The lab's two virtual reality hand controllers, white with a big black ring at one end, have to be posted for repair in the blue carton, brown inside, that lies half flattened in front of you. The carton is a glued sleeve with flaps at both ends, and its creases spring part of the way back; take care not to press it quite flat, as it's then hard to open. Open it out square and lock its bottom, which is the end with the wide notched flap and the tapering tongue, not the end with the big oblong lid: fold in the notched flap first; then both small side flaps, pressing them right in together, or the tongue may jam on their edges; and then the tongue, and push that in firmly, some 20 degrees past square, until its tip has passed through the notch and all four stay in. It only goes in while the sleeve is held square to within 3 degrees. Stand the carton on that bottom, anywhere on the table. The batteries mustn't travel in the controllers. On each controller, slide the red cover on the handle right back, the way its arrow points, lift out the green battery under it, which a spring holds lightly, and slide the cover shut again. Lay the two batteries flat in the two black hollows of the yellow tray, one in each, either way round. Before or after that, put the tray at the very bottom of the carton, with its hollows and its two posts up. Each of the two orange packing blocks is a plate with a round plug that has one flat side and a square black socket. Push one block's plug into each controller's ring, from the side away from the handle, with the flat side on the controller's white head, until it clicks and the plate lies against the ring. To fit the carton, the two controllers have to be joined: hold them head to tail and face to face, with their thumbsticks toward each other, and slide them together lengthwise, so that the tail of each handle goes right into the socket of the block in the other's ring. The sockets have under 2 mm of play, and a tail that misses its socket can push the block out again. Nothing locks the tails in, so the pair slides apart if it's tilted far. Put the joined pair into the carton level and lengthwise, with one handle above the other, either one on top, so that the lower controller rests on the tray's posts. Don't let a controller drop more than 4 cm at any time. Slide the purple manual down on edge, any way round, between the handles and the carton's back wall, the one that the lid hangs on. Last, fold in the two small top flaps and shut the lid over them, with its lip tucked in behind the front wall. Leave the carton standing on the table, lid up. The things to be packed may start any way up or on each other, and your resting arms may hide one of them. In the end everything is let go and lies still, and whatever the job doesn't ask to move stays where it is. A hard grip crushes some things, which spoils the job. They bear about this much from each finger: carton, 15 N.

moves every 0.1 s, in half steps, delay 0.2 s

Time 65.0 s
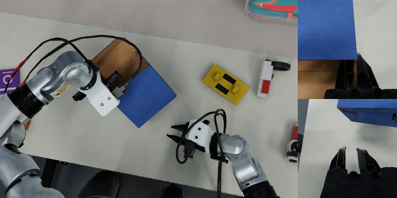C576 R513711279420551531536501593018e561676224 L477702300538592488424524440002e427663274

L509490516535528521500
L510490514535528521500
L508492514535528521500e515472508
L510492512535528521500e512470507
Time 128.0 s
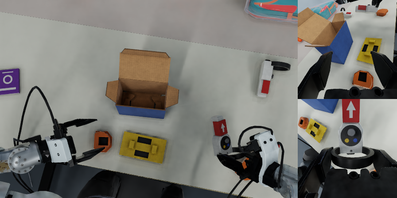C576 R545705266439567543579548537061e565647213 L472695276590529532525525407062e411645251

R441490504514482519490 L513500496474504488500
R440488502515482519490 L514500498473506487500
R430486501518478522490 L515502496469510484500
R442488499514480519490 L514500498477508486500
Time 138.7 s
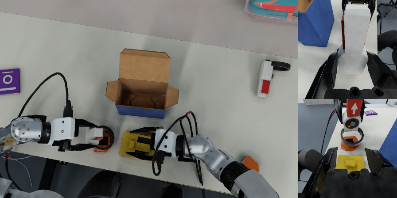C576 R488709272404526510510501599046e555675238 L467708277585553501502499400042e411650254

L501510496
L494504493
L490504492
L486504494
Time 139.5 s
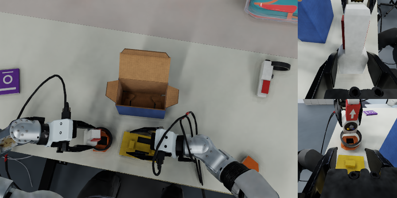C576 R488709272404526510510501599046e555675238 L465711276585552501502499400042e411652255

L487508499499500473490
L487508499500500477490
L487508499500500479490
L487510499501500481490
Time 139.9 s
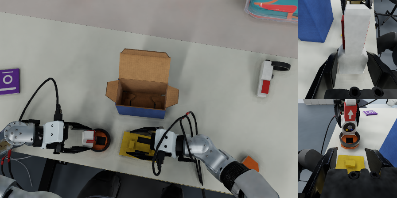C576 R488709272404526510510501599046e555675238 L463713276592540500501498400042e410658256

L487512499499500482490
L489516499498500486490
L491518498497498488490
L493516498497500490490
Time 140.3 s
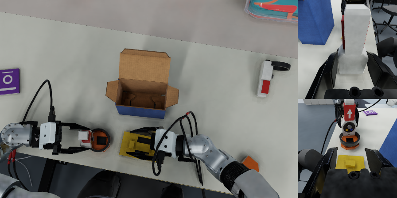C576 R488709272404526510510501599046e555675238 L462714276597526500501499400042e411667256

L494512500499500490490
L496508501500500494490
L496506501
L498504499
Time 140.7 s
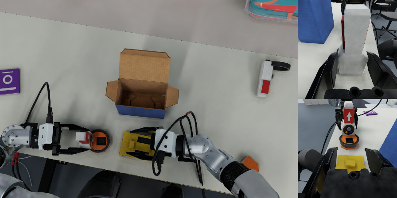C576 R488709272404526510510501599046e555675238 L461716276598521500500498400042e412672255

L499504496
L499504496
L499504496
L499504496
L499504496
L499504496
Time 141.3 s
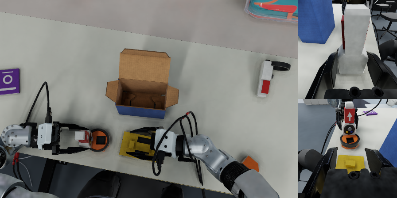C576 R488709272404526510510501599046e555675238 L461716276598520501501499400042e412673255

L499504496
L499504498
L499504498
L499504498
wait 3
R469494502501496510500
R439490506501492520500
R440490508501494520500
R444488515501496520500
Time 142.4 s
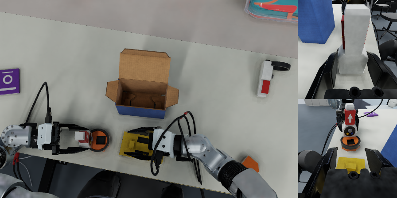C576 R484709272403523508508501600046e553676239 L461716276598520501501499400042e412673255

R438486515503494524500
R442486514502494522500
R448488516501498518495
R442488514501498518495
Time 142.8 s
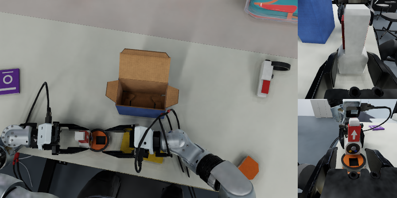C576 R470707273400508501501500600046e542684244 L461716276598520501501499400042e412673255

R442490510500498515493
R455496510500502506495
R477500508499502502490
R489498505498502501490
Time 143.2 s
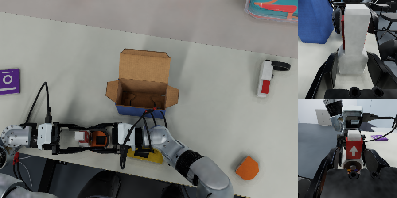C576 R461706274400500499499499600039e534688246 L461716276598520501501499400042e412673255

R499500502500500500490
R498496501500500500490
R498496501500500500492
R498496499500500500493
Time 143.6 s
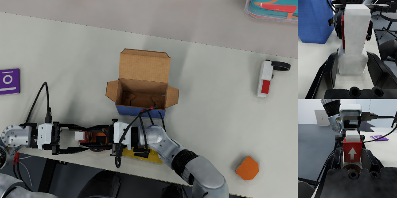C576 R459706275400500500500500600026e532688247 L461716276598520501501499400042e412673255

R498496501500500500495
R498498501501500502495
R500470500501500502505
R500444500
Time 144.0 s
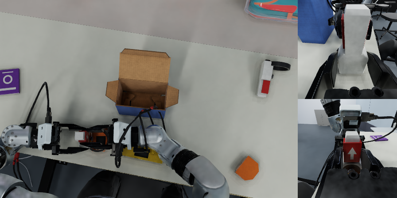C576 R459706275400500500500500600026e533687247 L461716276598519501501499400042e412673255

R499434498
R499442498
R499462498
R500478500
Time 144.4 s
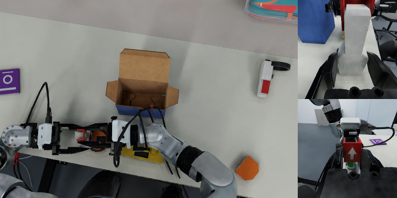C576 R459699275400501500500499600026e536684249 L461716276598519501501499400042e413673255

R499484502
R499484502
R501484502499500504514
R501486504499500504513
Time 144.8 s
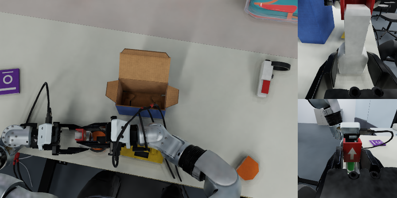C576 R459697275400502500500500600026e538682249 L461716276598519500501499400042e413673255

R501494502501500502508
R502504501
R502504501
R501504502
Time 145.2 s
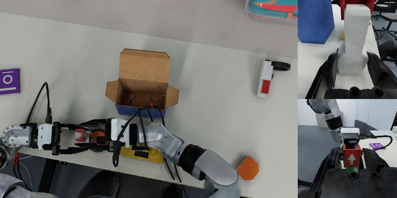C576 R459694275400499500500500600038e538682249 L461716276598519500501499400042e413673255

R523514502
R540520501
R544518500
R529520498
R518524499
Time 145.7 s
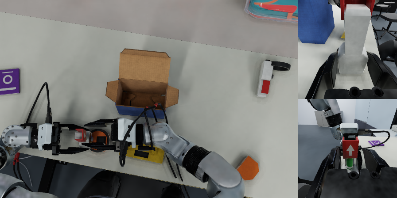C576 R463697275400500500500500600038e539683248 L461716276598519500501499400042e413673255

R513524501
R510522499
R508518498
R505518496
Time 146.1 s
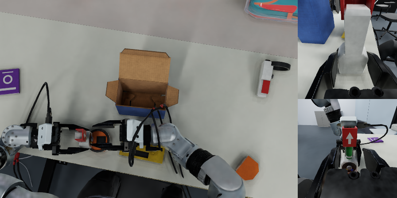C576 R467701276400499500500500600038e540684246 L461716276598519500501499400042e413673255

R505518496
R506518498
R505514496
R503510495
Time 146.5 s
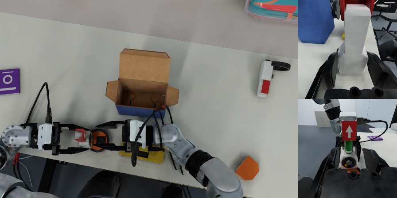C576 R468703276400499501501500600038e539686245 L461716276598519500501499400042e413673255

R501506496
R499504496
R499504496
R498504494
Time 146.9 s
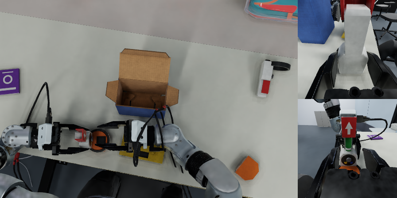C576 R469704276400499501501500600038e539686245 L461716276598519500501499400042e413673255

R498504494
R499502496
R497502497
hold
R484506496499500498494
R474508497499500498494
R470510496499498498493
R477510500
R484508502
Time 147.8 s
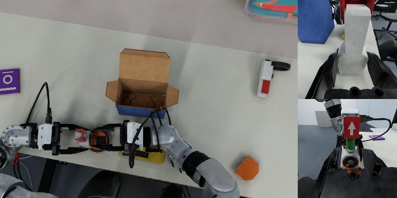C576 R466705275400498500500500600032e537687245 L461716276598519500501499400042e413673255

R486506502
R484504502
R484502502
R484502502
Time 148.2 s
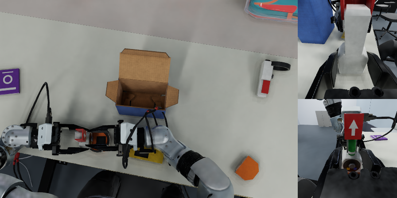C576 R462706274400499499499500600029e534688246 L461716276598519500501499400042e413673255

R486502502
R492502502
hold
R499502502501500498494
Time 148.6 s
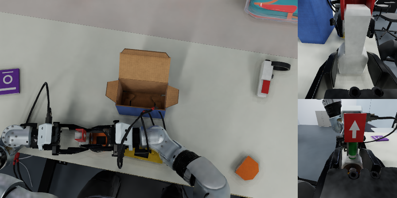C576 R460706274400499499499500600029e533688246 L461716276598519500501499400042e413673255

R499502502501500498494
R499500502501500498488
R500500500502500499488
R499500498500500500489
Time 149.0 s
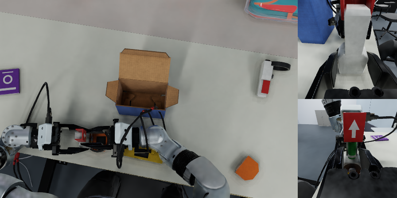C576 R460706275400500500500500600021e532688247 L461716276598519500501499400042e413673255

R499500498500500500493
R499500498500500500494
R499500498500500500495
R500500500500500500495
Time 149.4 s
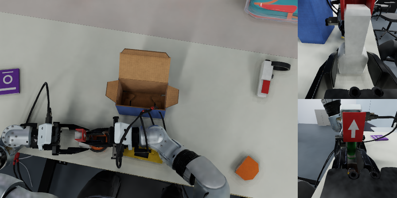C576 R460706275400500500500500600013e533688247 L461716276598519500501499400042e413673255

R500500500500500500504
hold
hold
hold
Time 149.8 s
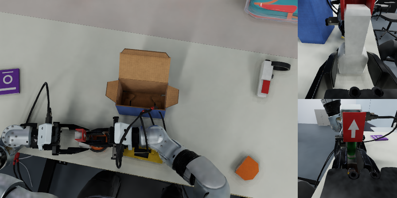C576 R460706275400500500500500600013e533688247 L461716276598519500501499400042e413673255

R522498498
R543498498499500496500
R548492495497502482500
R541486491496504470500
R531484483494504462500
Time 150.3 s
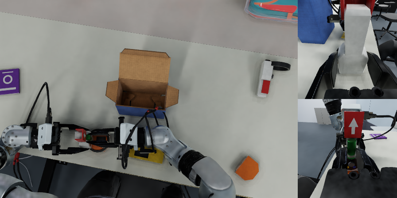C576 R466706275400505500500499600013e538684246 L461716276598519500501499400042e413673255

R525492479493504460500
R528500480493506458500
R531502483492508457500
R533506483492508457500
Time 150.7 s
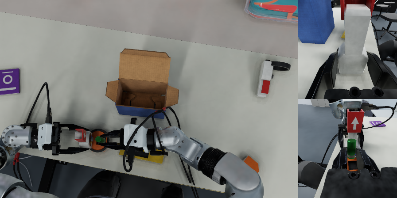C576 R471704273404527502502500600013e548674247 L461716276598519500501499400042e413673255

R535510484490508457500
R536514486490508457500
R538516487492508457500
R540520487492510455500
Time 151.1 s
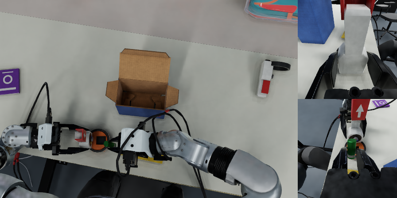C576 R477704270415552504506501600013e552662248 L461716276598519500501499400042e413673255

R540522489494510454500
R542526488494510454500
R542528488494510454500
R540530487492510457500
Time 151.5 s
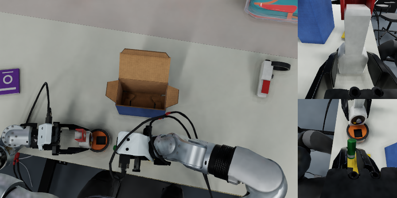C576 R484707268435576506510501599013e550653250 L461716276598519500501499400042e413673255

R537528490494510462500
R531522493496508470500
R524518497496508478500
R518516499497506482500
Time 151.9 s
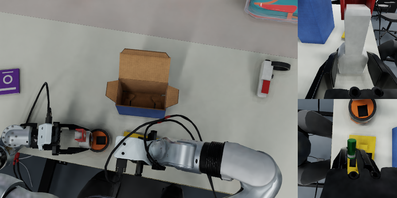C576 R490712265454589505513501599013e546649253 L461716276598519500501499400042e413673255

R517514502498506484500e484488509
R516514506500506485500
R516514506500508485500
R514514505499508488500
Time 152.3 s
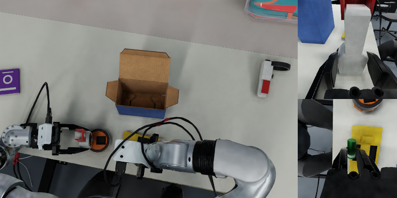C576 R492714263464593504514501599013e543648255 L461716276598519500501499400042e413673255

R514508505499506490500
R510504508500506494500
R505500509
R502500508
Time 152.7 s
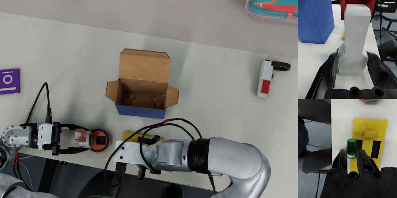C576 R494716263469595504515501599013e541647256 L461716276598519500501499400042e413673255

R502498508
R502498508
R502498508
R502498506
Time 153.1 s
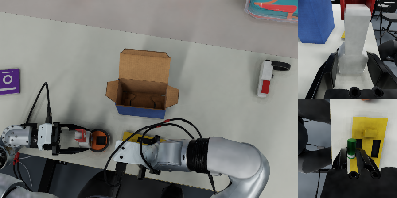C576 R494716263470595504516501599013e541647256 L461716276598519500501499400042e413673255

R501498504
hold
hold
R503506510499504498500
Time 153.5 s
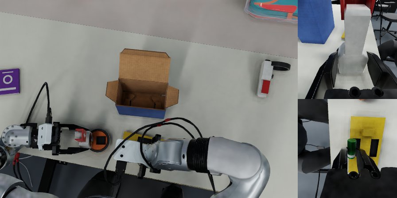C576 R494716264470595505517501598013e541647256 L461716276598519500501499400042e413673255

R505510519499508496500
R504516515499506498500
R503518503
R501514498
R500508500
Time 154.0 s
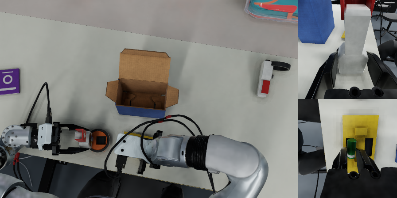C576 R495718266472596506521500598013e541648257 L461716276598519500501499400042e413673255

R500504500
hold
R505504496499498496500
R512504497500498492500
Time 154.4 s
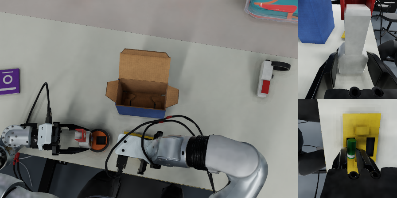C576 R495719266472596506522501598013e541648257 L461716276598519500501499400042e413673255

R510504497498498486500
R503504497497500482500
R501504498495502481500
R502504499494502479500
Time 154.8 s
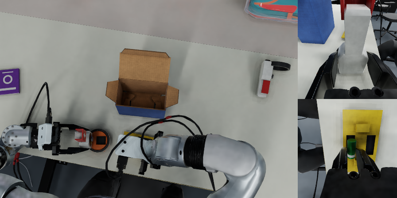C576 R496719266477597505520500598013e539648257 L461716276598519500501499400042e413673255

R502502499496502487500
R504500499498502492500
R504500499498502499514
R502500501500500500510
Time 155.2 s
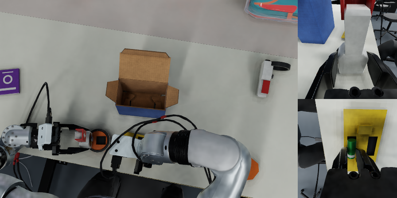C576 R496720266486599502520500598013e533647260 L461716276598519500501499400042e413673255

R501500502500500500505
hold
hold
hold
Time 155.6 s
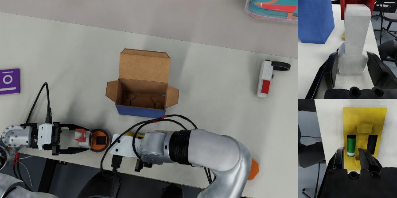C576 R496719266487599502521501598023e533647260 L461716276598519500501499400042e413673255

R500488500
R502476499
R515458496
R526446489
R520462488
R505484488
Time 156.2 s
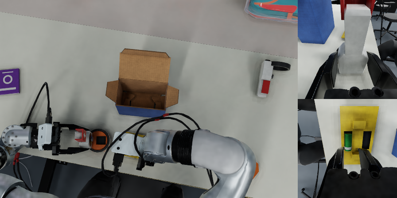C576 R498714267487599504521499598023e534643258 L461716276598519500501499400042e413673255

R497498490
R499498496
R499498496
hold
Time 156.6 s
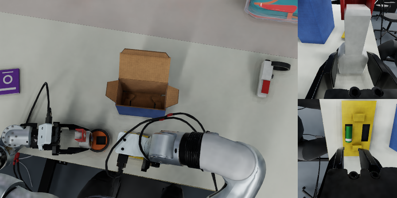C576 R500711266487599503521500598023e537640256 L461716276598519500501499400042e413673255

hold
hold
hold
R489496505502498514500
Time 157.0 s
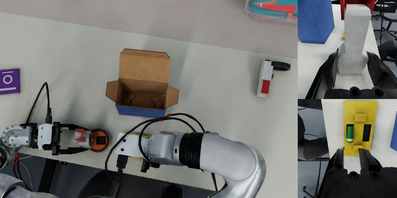C576 R500711265487599502521500598023e538641256 L461716276598519500501499400042e413673255

R475492509504496530500
R466490511507494540505
R462488513507492542505
R461488511508490543505
R462486513508490543500
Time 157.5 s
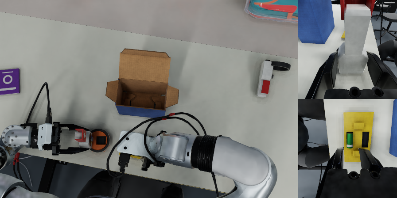C576 R496710266467594503520504598027e544643253 L461716276598519500501499400042e413673255

R460486513508490543500
R460484513510490543500
R463484514510492543506
R464482514510492543506
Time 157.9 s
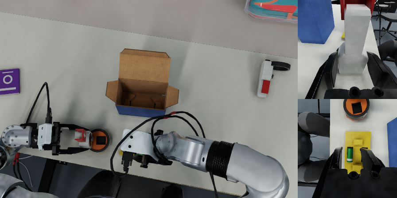C576 R491708267447585504516506599029e549648250 L461716276598519500501499400042e413673255

R463482514510492543506
R464480514510492543500
R464480514510492545505
R464480512510492545500
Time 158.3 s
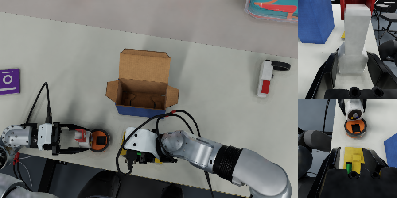C576 R485707269427568505512506599037e553655248 L461716276598519500501499400042e413673255

R464480512510492545500
R464478512510492543500
R466478511510492543500
R468478511510492543500
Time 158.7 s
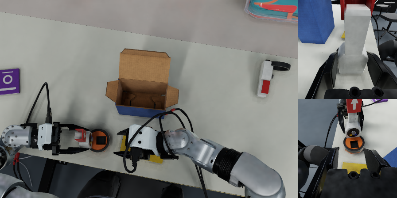C576 R480705271411546504508506600041e553664246 L461716276598519500501499400042e413673255

R479484508508496529500
R481484507509496525500
R480486503507496525500
R478488504506494528500
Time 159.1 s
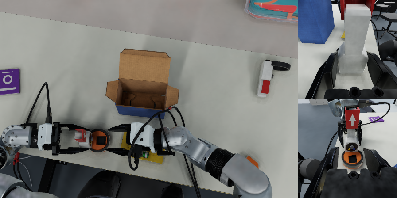C576 R475703274403525503504503600041e549673246 L461716276598519500501499400042e413673255

R488490503505496517500
R490490503505496517500
R487490499503496520500
R484490500504496524500
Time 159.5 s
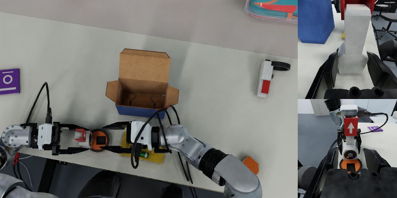C576 R472702274401514502502502600041e546678246 L461716276598519500501499400042e413673255

R484488502504498522500
R490490503502498516500
R496492501500500508500
R498494499
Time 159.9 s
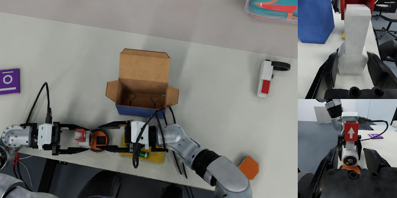C576 R470701275400503500500500600041e543682246 L461716276598519500501499400042e413673255

R496496495
R496494493
R496494493
R496496495
